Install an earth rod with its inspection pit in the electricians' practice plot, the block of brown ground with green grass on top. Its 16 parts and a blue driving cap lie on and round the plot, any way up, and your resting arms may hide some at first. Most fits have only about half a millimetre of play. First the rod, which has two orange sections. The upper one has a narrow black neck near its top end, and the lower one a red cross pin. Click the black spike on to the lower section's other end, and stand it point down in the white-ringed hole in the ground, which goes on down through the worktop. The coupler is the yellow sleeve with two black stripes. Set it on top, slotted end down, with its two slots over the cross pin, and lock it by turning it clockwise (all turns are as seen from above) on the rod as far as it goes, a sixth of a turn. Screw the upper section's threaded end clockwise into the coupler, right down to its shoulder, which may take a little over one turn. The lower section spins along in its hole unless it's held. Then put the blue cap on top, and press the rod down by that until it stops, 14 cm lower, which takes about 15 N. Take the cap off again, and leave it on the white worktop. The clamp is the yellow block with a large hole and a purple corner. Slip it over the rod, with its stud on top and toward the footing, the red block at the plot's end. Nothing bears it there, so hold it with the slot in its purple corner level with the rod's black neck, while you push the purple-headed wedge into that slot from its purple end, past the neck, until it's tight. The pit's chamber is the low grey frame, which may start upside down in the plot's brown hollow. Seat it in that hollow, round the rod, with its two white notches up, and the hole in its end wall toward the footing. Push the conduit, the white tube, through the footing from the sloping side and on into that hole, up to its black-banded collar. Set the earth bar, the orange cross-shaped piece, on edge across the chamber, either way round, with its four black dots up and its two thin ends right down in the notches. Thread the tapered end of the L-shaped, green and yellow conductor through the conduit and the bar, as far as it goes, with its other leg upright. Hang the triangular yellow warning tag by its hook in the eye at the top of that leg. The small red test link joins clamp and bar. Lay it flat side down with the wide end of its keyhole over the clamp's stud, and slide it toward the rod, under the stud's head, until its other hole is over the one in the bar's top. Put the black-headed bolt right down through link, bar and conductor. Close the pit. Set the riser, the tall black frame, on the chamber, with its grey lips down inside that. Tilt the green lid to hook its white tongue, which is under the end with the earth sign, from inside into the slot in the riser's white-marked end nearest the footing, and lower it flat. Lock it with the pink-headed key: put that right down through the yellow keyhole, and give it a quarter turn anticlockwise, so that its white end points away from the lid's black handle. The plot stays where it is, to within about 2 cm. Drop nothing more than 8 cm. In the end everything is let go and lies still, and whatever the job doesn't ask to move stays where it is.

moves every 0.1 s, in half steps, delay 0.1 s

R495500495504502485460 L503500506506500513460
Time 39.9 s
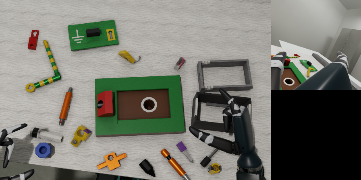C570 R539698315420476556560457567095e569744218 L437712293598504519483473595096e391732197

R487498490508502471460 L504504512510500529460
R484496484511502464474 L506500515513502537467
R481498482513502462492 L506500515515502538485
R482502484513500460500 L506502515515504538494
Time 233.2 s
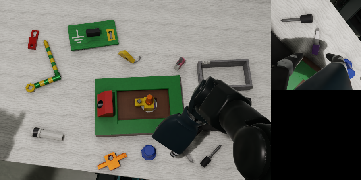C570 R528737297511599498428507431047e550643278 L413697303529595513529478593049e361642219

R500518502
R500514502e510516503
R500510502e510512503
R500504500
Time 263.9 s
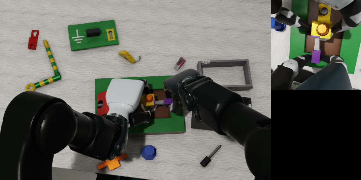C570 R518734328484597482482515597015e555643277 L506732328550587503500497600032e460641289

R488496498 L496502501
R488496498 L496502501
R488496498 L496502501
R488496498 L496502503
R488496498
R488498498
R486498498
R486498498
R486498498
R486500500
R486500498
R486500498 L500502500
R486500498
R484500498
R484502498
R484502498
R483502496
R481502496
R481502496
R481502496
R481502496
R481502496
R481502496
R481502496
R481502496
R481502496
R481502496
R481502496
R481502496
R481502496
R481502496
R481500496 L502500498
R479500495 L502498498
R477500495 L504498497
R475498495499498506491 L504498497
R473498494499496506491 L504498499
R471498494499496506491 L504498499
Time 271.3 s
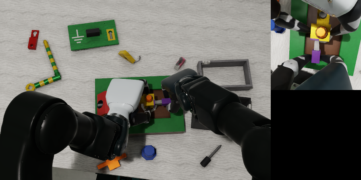C570 R517734328484597482482515597015e554643278 L506732328549587503500497600032e460640289

R450496491499492510491 L508500497
R450496491499492510491 L508498497
R452496490499492510491 L508498497
R452496490499492510491 L508498497
R454494490499492510491 L508500497
R454496490499492510491 L508500497
R454496490499492510491 L508498497
R454494490499492510491 L508498497
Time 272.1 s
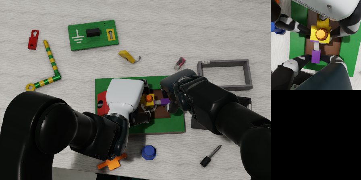C570 R516734328484597482483515597015e553643278 L506732328549587503500497600032e460640289

R465496493499494508491 L506500497
R471496494499496506491 L504500497
R477496495499496506491 L502500500
R477498495499496506491
R481498496501498504491
R488498498 L500500500500500500490
R492498499500500502491 L500502500
R496498501e492496499 L498502500
R496500501
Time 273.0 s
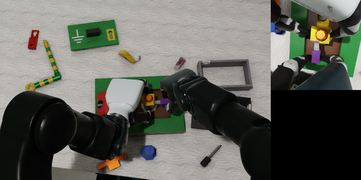C570 R516734328484597482483515597015e553643278 L506732328550587502500497600032e460640289

R494498501
R494498501
R494500501
R494500501
R494500501
R494500499
R494500499
R496500501 L500500500500500500520
R496500501 L500500500500500500520
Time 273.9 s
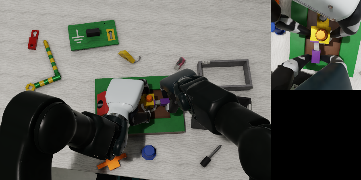C570 R516734328484597482483515597015e553642278 L506732328550587502500497600032e460640289

R496500499 L500500500500500500516
L490504503499496504505
L478506505
L472506504
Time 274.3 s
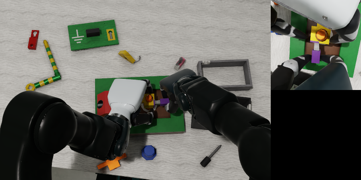C570 R515734328484597482482515597015e553642278 L508731327552586502501497600040e460640289

L468506502496498503500
L466506503494498503500
L468504502494498503500
L474506500
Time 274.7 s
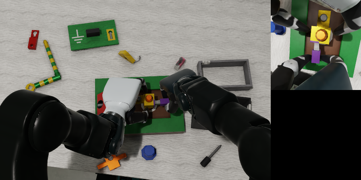C570 R515734328483597482482515597015e553642278 L504731328551586501500498600040e457640289

L476506499496498503500
L478506499
L478506499497498504500
L480506499e478504505
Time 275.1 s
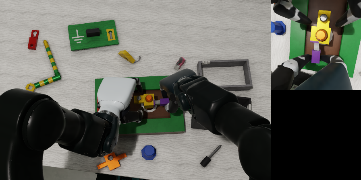C570 R515734328483597482482515597015e553642278 L500731328550587501500499600040e455639290

L486506500e480504505
L490506499
L492508497
L494506499
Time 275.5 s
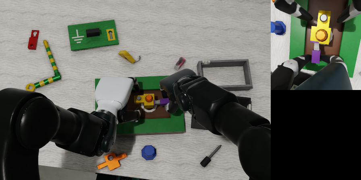C570 R515734328483597482482515597015e553642278 L499731328549587501499500600040e453639290

L494506499
L494506499
L494504499
L496502499
hold
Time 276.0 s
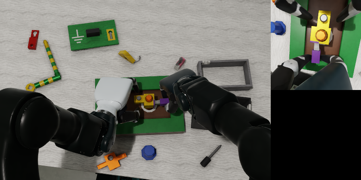C570 R515734328483597482482515597015e553642278 L498732328549587500499500600040e453640290

hold
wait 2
L500500500500500500460
L500500500500500500460
L500500500500500500484
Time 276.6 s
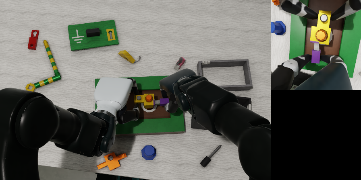C570 R515734328483597483482514597015e552642278 L498732328549587500499500600020e453640290

L500500500500500500487
L500500500500500500487
L500500500500500500487
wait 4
R494500499 L502498500
R488498498
R483498496500498502491 L504498499500500498490
R477498497 L504498499
R473498496499496504491 L508498499
